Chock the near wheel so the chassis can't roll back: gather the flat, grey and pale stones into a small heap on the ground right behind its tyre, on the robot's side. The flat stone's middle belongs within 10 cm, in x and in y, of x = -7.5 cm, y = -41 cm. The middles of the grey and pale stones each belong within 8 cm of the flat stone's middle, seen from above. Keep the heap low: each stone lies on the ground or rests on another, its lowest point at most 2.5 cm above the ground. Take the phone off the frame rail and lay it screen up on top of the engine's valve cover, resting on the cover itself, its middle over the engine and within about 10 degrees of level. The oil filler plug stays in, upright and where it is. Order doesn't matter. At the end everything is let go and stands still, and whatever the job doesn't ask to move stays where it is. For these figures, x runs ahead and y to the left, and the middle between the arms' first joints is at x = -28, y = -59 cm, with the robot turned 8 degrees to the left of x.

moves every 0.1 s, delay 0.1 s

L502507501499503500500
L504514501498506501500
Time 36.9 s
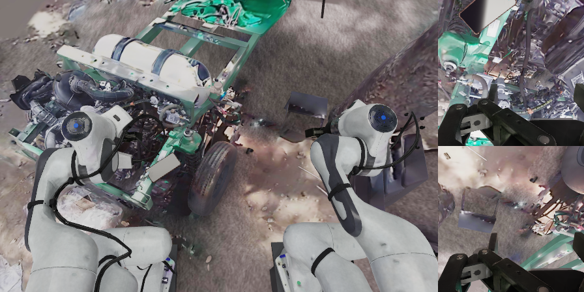C556 R593693391498587549400501495088e585651240 L417693386496587550400497498089e434653235

L509534504497515502500
L514550507495523503500
L521570510494532504500
L525584512493537505500
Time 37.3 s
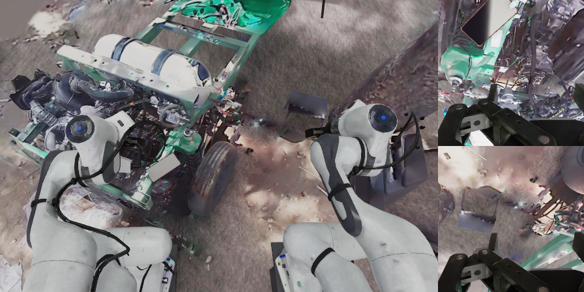C556 R593693391498587549400501495088e585651240 L419702386501589546401495511089e431650237

L527591513493540507500
L527594513493541508500
L525590513493540510500
L522587513494538511500
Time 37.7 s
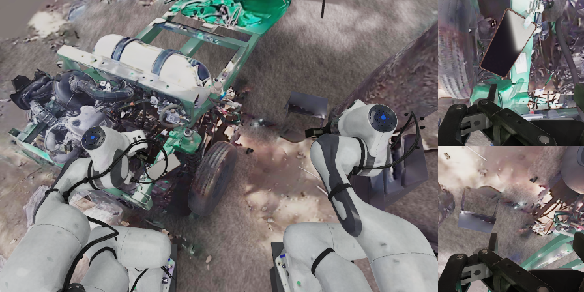C556 R593693391498587549400501495088e585651240 L427729388513592538413492548089e420642249

L517574513495533510500
L513564512497528510500
L508546510498521508500
L504531509499516506500
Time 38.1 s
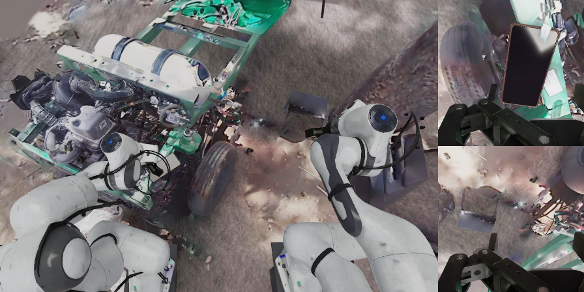C556 R593693391498587549400501495088e585651240 L433752390516594529433489573089e414631272

L501514508500510504500
L500503508501506502500
L499498507502504501500
L500496505502503501500
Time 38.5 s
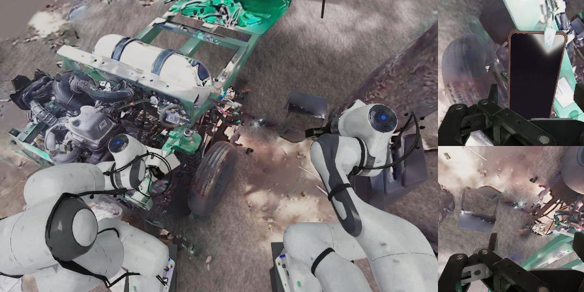C556 R593693391498587549400501495088e585651240 L433758391515596525440488579089e415628283

L500496504
L501497504
L501497504
L501498503
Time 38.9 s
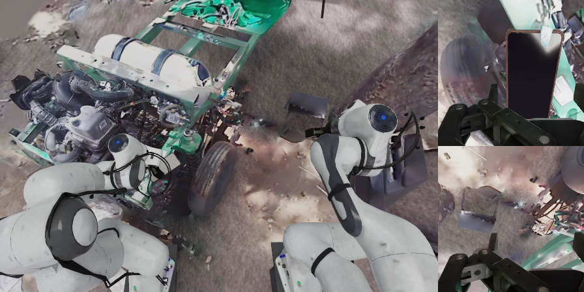C556 R593693391498587549400501495088e585651240 L433758392515595526441487580089e415628283

hold
hold
hold
hold
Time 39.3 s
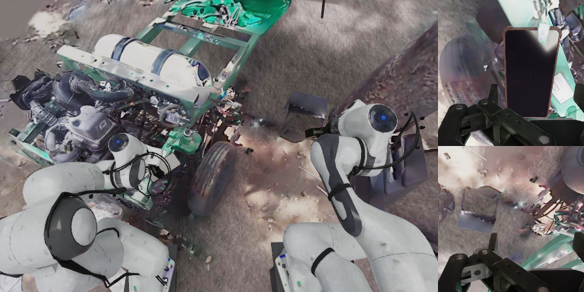C556 R593693391498587549400501495088e585651240 L433757393515595527442486581089e414628284

L503506502502499500500
L506513505505499500500
L507525506506499500500
L508536505505499500500
L505537503
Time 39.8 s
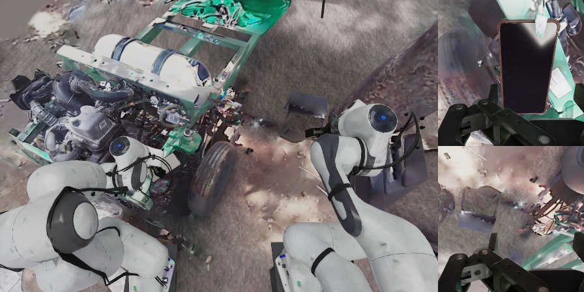C556 R593693391498587549400501495088e585651240 L435759395515593533442482580089e415627288

L501533503
L498524502
L496515503
L496509503
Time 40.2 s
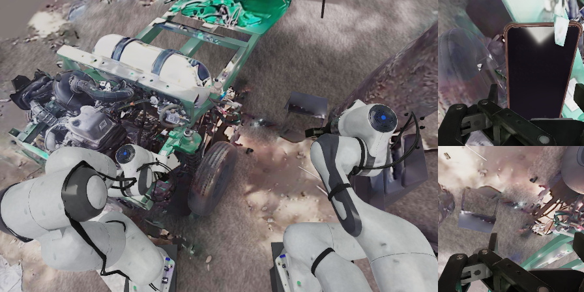C556 R593693391498587549400501495088e585651240 L437768396515593534443480580089e416627301

L496505503
L496503502
L497503501
L497502500
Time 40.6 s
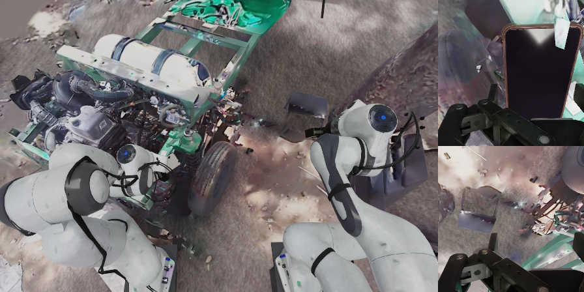C556 R593693391498587549400501495088e585651240 L437769396515593534443480580089e416627304

L497502500
L497502500
L498502500
hold
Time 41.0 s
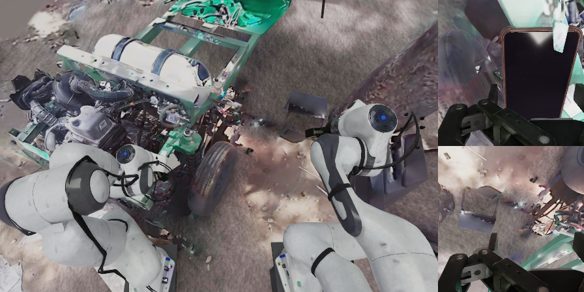C556 R593693391498587549400501495088e585651240 L436769396515593534442481579089e416627304

hold
hold
hold
hold
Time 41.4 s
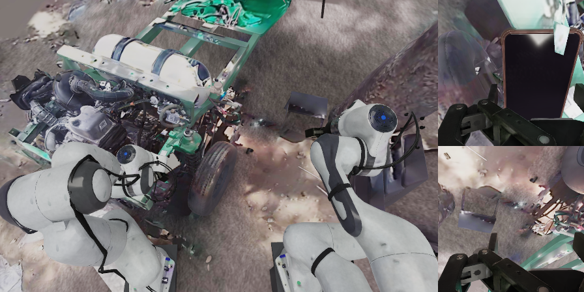C556 R593693391498587549400501495088e585651240 L436770396514593533442481579089e417627305

hold
L501499500500499500465
L501499500500499500465
L500500500500499500466
L498501499500499500479
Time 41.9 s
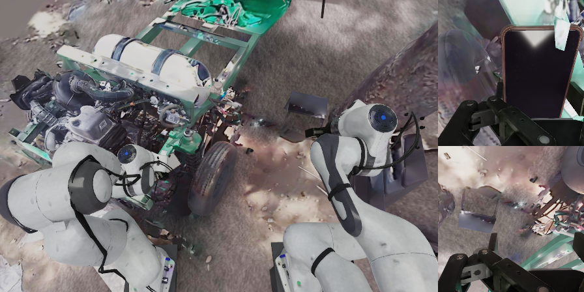C556 R593693391498587549400501495088e585651240 L436769397514593534442480579075e417627305

L500499501500499500479
L502497503500499500479
L506496506
L509495509
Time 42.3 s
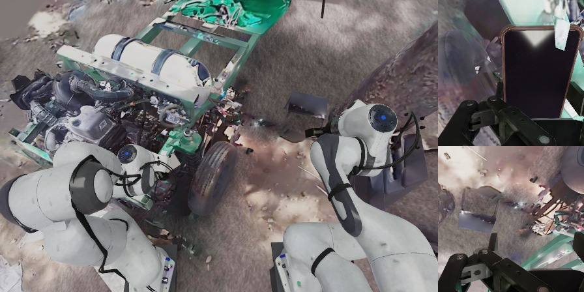C556 R593693391498587549400501495088e585651240 L436769397514593534442480579075e418626305

L511495511
L511496511
L509497508
L508498505
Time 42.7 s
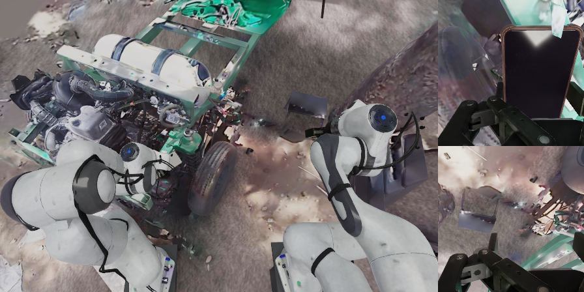C556 R593693391498587549400501495088e585651240 L438768399514593535442479579075e419626306

L506499503
L505499502
L506499502
L506499502
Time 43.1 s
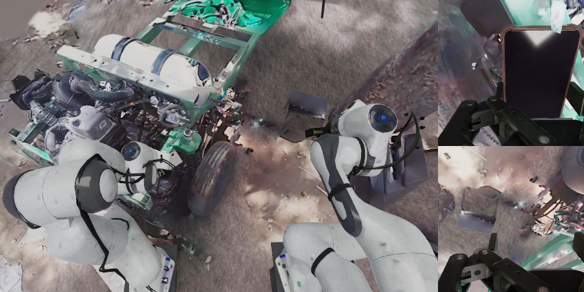C556 R593693391498587549400501495088e585651240 L438768399513593534442479579075e420626306

L505499502
L503499501
hold
hold
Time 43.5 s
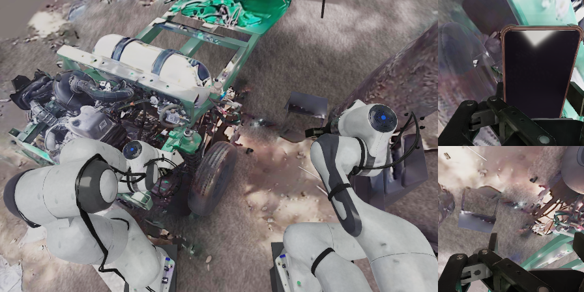C556 R593693391498587549400501495088e585651240 L440768400514593534442480579075e420626307

hold
hold
hold
hold
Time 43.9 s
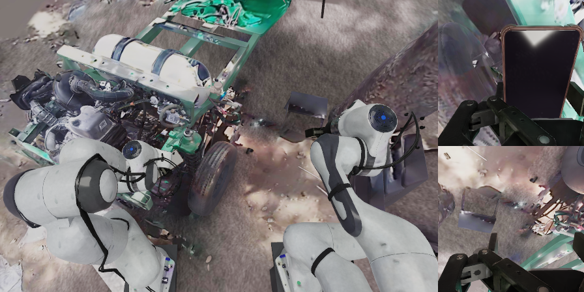C556 R593693391498587549400501495088e585651240 L440768400514593534441480578075e420626306

hold
L500492498
L500485496
L497465493500499499490
L495447490501498499490
L480428491501490498490
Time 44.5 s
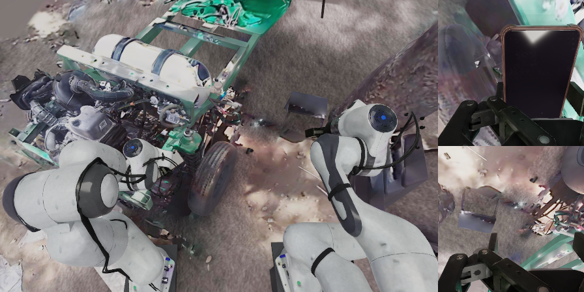C556 R593693391498587549400501495088e585651240 L440766399513594531441482579075e421626301

L465416491501484498490
L452411490501478498490
L445411489500475499490
L441416490500473500490
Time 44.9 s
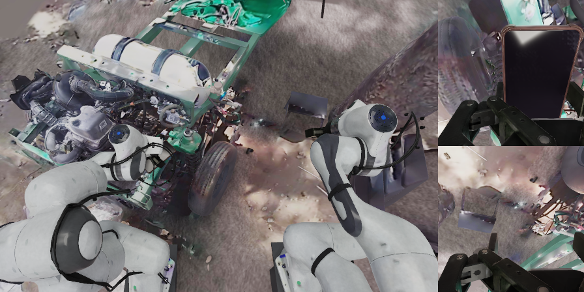C556 R593693391498587549400501495088e585651240 L432745398511594531428486568075e418629277

L439422493499471501490
L433431500498470501490
L428438506496469502490
L421449514495469501490
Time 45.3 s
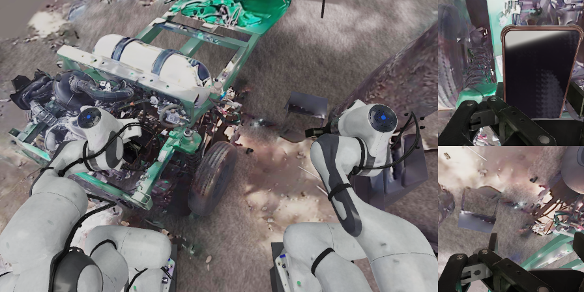C556 R593693391498587549400501495088e585651240 L415721396507594532411491545075e421634260

L416458521495469501490
L412471530494469501490
L409482536494470500490
L418495546494474500490
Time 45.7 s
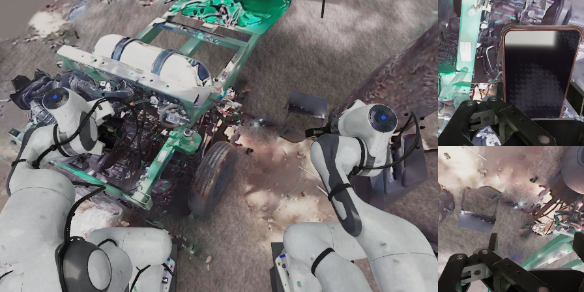C556 R593693391498587549400501495088e585651240 L392707400500595532402494516075e424632265

L427503555494478500490
L446511559495485500490
L460516560496490501490
L474516551497494501490
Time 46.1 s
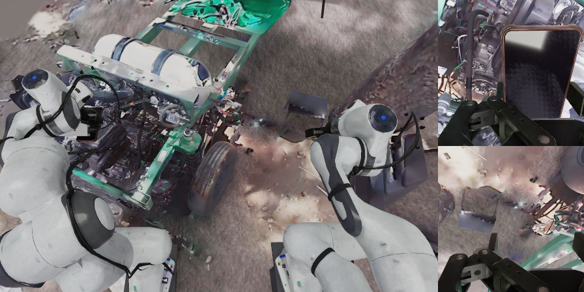C556 R593693391498587549400501495088e585651240 L373706412496596528400497496075e424626284

L483513540498497502490
L488507525
L491502514
L492499507
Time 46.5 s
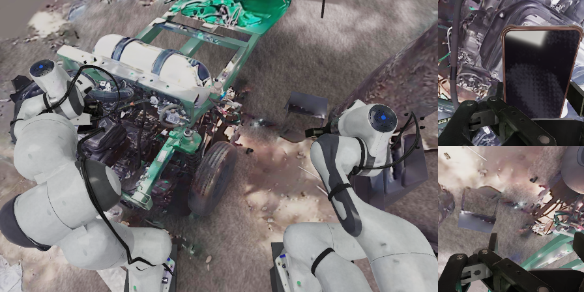C556 R593693391498587549400501495088e585651240 L369711423494597524400496493075e423625300

L494499503
L495500502
L497502502
L499502502
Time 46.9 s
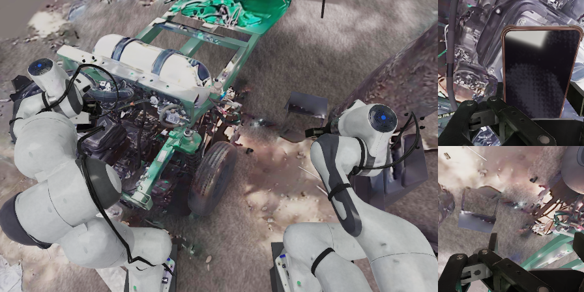C556 R593693391498587549400501495088e585651240 L367710423494597525400495492075e423625301

L499502502
L500502501
hold
hold
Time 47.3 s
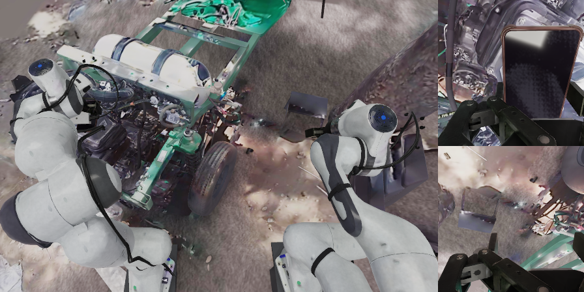C556 R593693391498587549400501495088e585651240 L367710424493597525400495492075e423625301

hold
hold
hold
L497503505
L495507511
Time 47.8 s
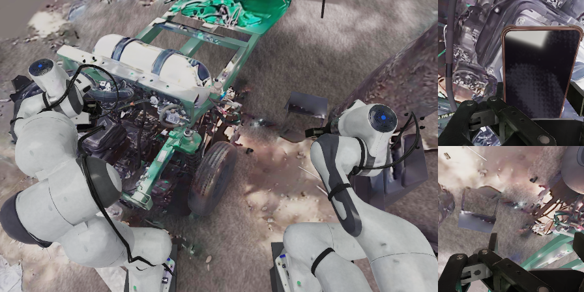C556 R593693391498587549400501495088e585651240 L367710424493597525400495493075e423625302

L491511516501500500490
L488514520
L488514517500499501490
L490513514
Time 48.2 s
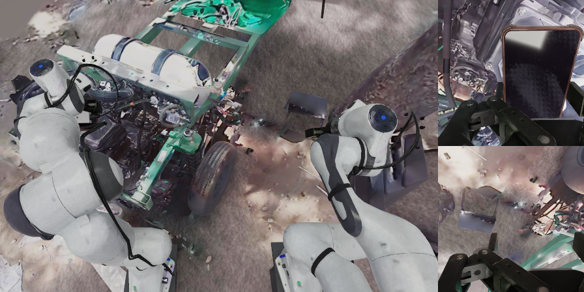C556 R593693391498587549400501495088e585651240 L366713428494596527400496493075e423626306

L493509509
L495506506
L496503503
L497502501
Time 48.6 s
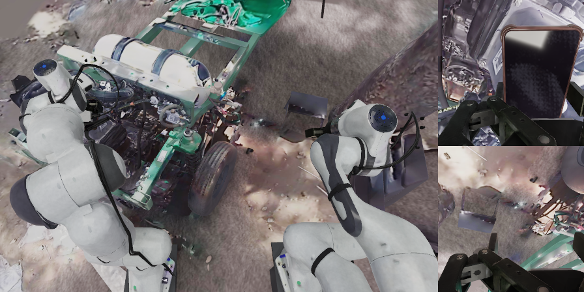C556 R593693391498587549400501495088e585651240 L364716431493596526400495492075e423626311

L497501500
L497500499
L497500499
L498501499
L498501499
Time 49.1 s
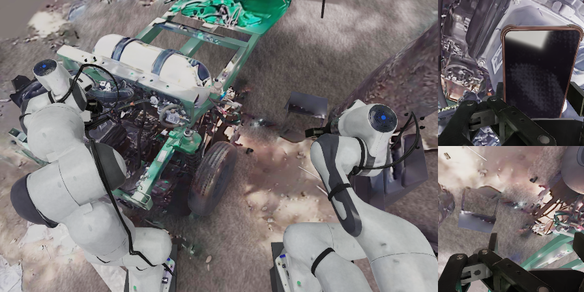C556 R593693391498587549400501495088e585651240 L364716432493596526400495492075e423627311

hold
L500501500500500500514
L501500500500500500514
L501500500500500500514
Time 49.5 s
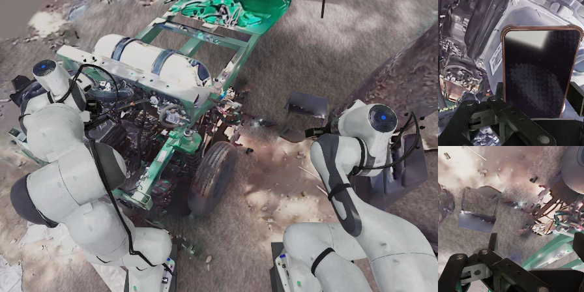C556 R593693391498587549400501495088e585651240 L363716431493596526400495492079e423627312

L501500500500500500507
L502502499
L502502499
L502502498
L501502498
L501502498
L501502498
L501502498
L501502498
L500501498
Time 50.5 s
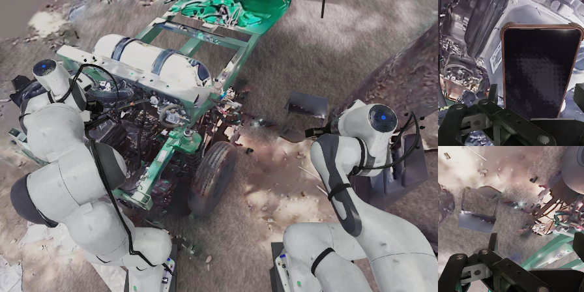C556 R593693391498587549400501495088e585651240 L363716432493596526400495492089e423627312

hold
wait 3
R499507500499502500500 L501494496
R499514500497503500500 L501488492
R497535500493508501500 L502476481
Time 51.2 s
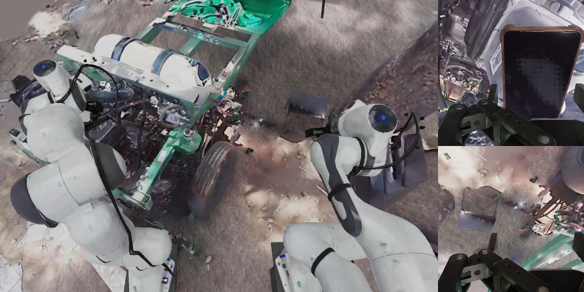C556 R593694391498587549400501495088e584651241 L363716431493596526400495492089e423627311

R496552501490513501500 L503465469
R496572502486518502491 L503458457
R497585503484521503491 L503455449
R497592503483522504487 L502463453
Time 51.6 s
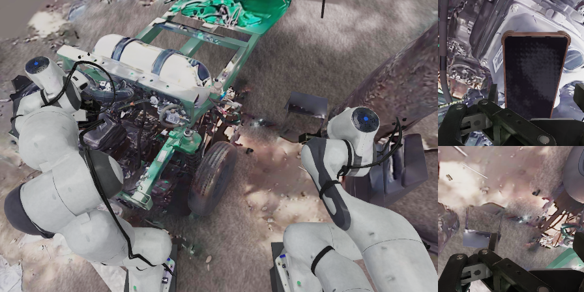C556 R591708390502592539400500506084e582647245 L364708426494596527400496493089e423626304

R496595503483522506495 L502473461
R495595502484523507491 L501485473
R494595501485523507495 L500494483498498503500
R493595499487523506491 L499498489498498503500
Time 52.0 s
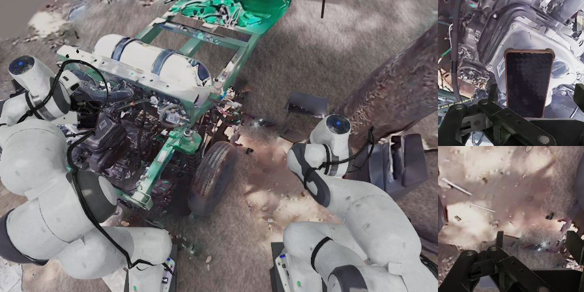C556 R589735389504597523404498527073e579635262 L365700417496596528400498494089e423625293

R493595498488523506495 L498499492498498504500
R492595495490523505491 L498498493498498504500
R492596494491523505495 L497497494498498504500
R492596491493523504492 L498496494499498503500
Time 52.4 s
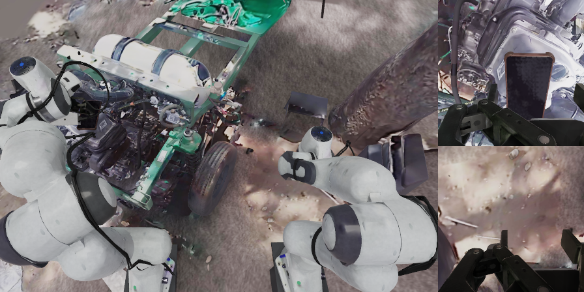C556 R587762388503599511412498547064e580626290 L365701416495596527400496493089e423625292

R491597490494523504500 L499496495
R491598488495522503492 L500498495
R490598488495523504500 L500499496
R492600489495523504493e494566632 L501500498
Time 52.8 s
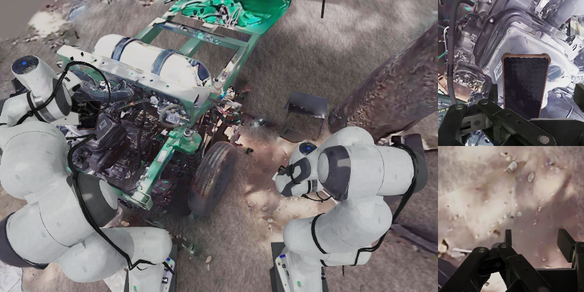C556 R584788384503600506424498565056e583629324 L365700415492596527401494492089e424625291

R494603490495522502500
R494604490495520500500
R495604490496520499500
R497603489497520499500
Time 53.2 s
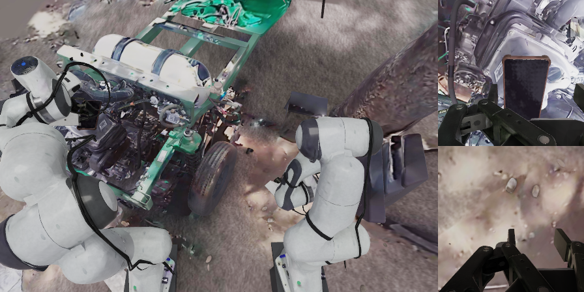C556 R581816379499600501441499581050e581648357 L365700415492596527401494492089e424625290

R498601489498520499500
R496598488499519499500
R495595488499519499500
R495582490499517500500e500589524
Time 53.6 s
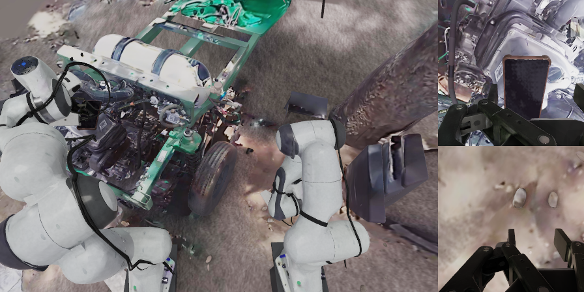C556 R580844375500600497457503590050e576678376 L365700415492596527401494492089e424625290

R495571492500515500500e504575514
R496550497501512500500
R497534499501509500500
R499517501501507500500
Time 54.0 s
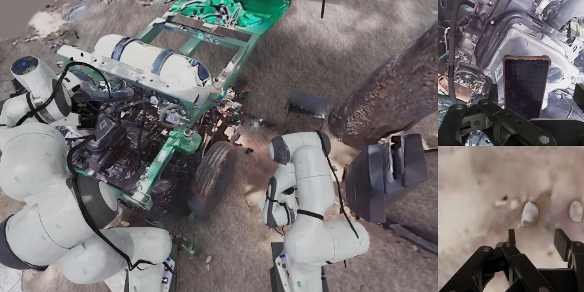C556 R579865371501600496468504595050e574700381 L365700415492596527401494492089e424625290

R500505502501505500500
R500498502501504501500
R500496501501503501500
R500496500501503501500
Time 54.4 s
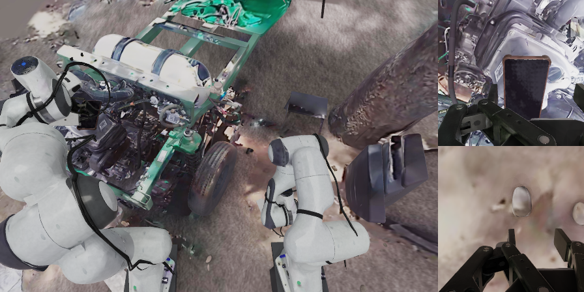C556 R579868372501600496471504596050e575704382 L365700415492596527401494492089e424625290

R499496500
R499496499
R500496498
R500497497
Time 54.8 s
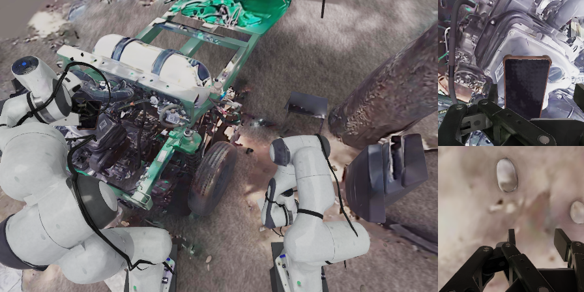C556 R579868373500600497473503596050e576704382 L365700415492596527401494492089e424625290

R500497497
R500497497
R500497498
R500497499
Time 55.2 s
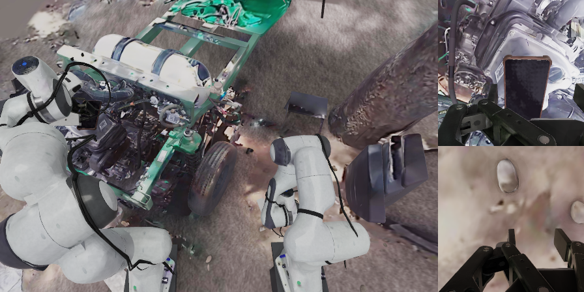C556 R579868372500600497473503596050e576704382 L365700415492596526401494492089e424625290

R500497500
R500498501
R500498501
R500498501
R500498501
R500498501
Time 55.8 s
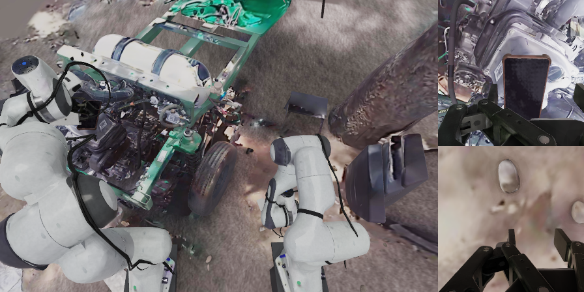C556 R579868372500600497473503596050e576704382 L365700415492596526401494492089e424625291

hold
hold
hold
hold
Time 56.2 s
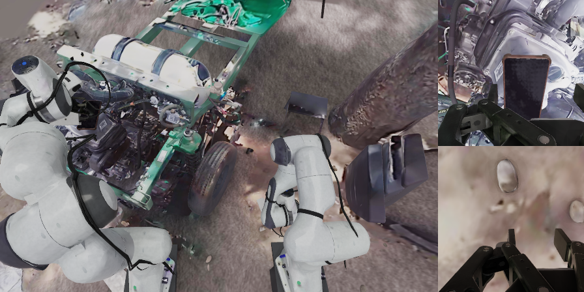C556 R579867372500600497473503596050e576704382 L365700415492596526401494492089e424625291

hold
R496501495498497499500
R491502490498495499500
R478502479496489499500
R467503470495484499500
R465507467495482499500
R467510469496483498500
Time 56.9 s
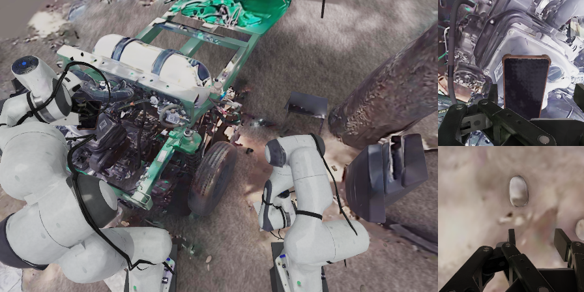C556 R572867366500600494464506593050e569704381 L365700415492596526401494492089e424625291

R479519478497488498500
R490528486499492499500
R499534493499496500500
R503539499
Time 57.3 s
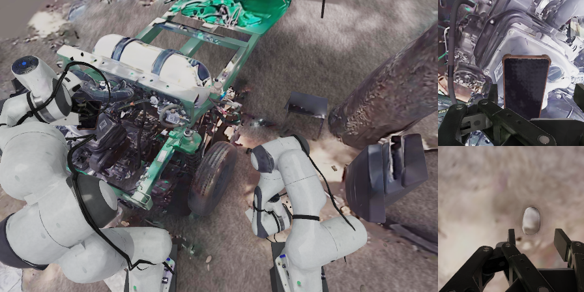C556 R565868359503599490453510588050e557705378 L365700415492596526401494492089e424625291

R504539503
R504536504
R503531504
R503526503
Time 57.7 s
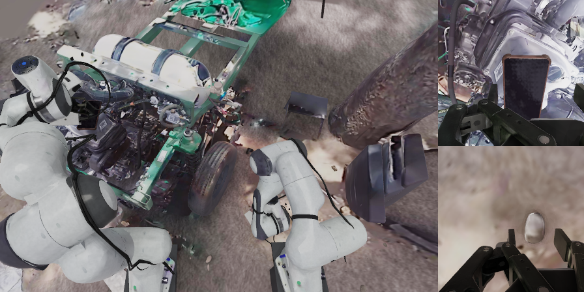C556 R565874359503599490453511588050e557711378 L365700415492596526401494492089e424625291

R503522503
R503519502
R503517502
R503516502
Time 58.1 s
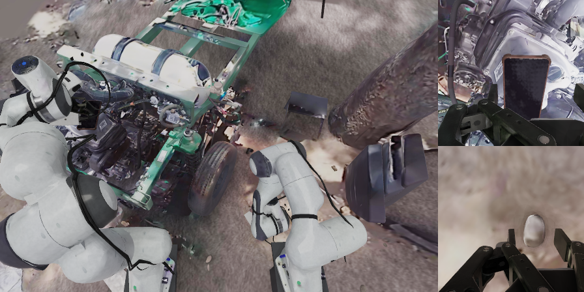C556 R565877359503599490453510588050e557714378 L365700415492596526401494492089e424625291

R503515501
R503515501
R503514501
R502511500
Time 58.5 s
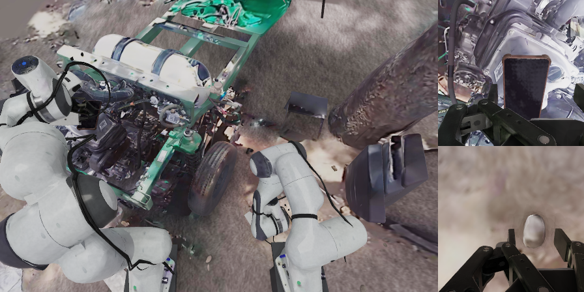C556 R565879359503599490453510587050e558715378 L365700415492596526401494492089e424625291

R500506500
R498501500
R497498501
R496496501
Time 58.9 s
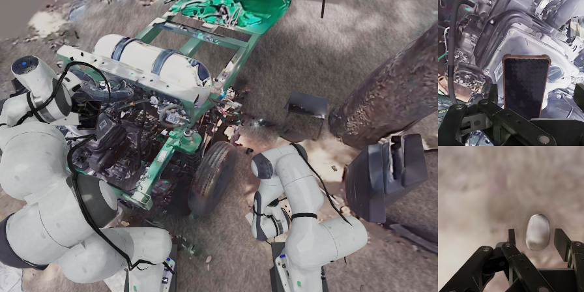C556 R566882359503599490453510588050e559718378 L365700415492596526401494492089e424625291

R497496501
R498496500
R499496501
R499496501
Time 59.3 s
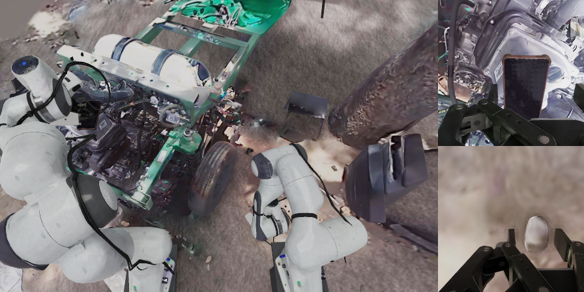C556 R566882359503599490453510588050e559718378 L365700415492596526401494492089e424625291

R500496500
R500496500
R500496500
R501496499
